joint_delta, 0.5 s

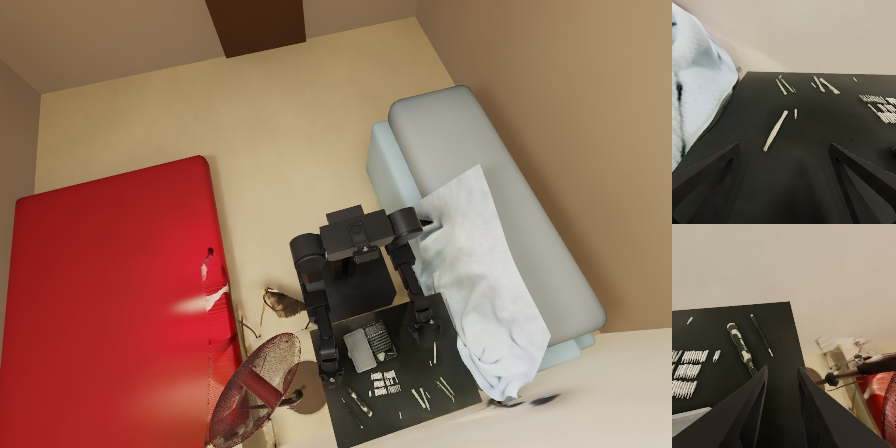R joints -11 1 -2 -103 0 -6 58, 494 -246 96, 81 -12 -57, -16 -99 -3, 33. L joints -5 -5 0 104 5 0 -31, 440 224 53, 93 -1 -37, -1 -100 -1, 99. Camera 384 -202 1591, -37 11 -92, 30 96 0

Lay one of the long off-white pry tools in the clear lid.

R503498499504500500500500
